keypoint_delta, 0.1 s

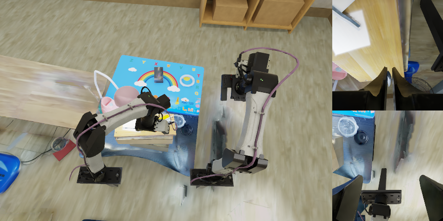R 295 674 416, 2 87 49, 100 0 -3, 87. L -117 866 351, -14 99 -6, -12 -7 -99, 7. Camera 1086, 2 89 46, 100 -2 0

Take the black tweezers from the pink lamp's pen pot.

R500500500 L503511503495498502494498488
